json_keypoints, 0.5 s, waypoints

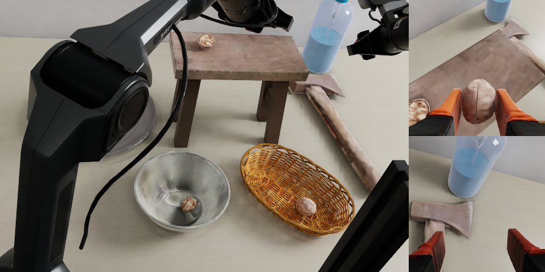R 485 -304 213, 74 -8 -66, 15 -95 29, 58. L 414 -14 289, 57 -43 -70, -58 -81 3, 31. Camera -263 201 704, 68 -18 -71, -11 -98 14
{"right": {"points": [395.7, -294.6, 292.3, 479.1, -267.4, 201.6, 491.0, -341.0, 223.8]}, "left": {"points": [345.9, 38.3, 372.9, 399.6, -34.5, 290.2, 429.1, 6.9, 288.5]}}

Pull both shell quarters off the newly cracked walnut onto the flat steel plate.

{"right": {"points": [400.7, -271.5, 307.0, 504.2, -213.9, 263.6, 526.2, -280.2, 297.9]}, "left": {"points": [345.1, 38.2, 373.3, 400.7, -31.8, 290.3, 426.3, 3.7, 289.0]}}
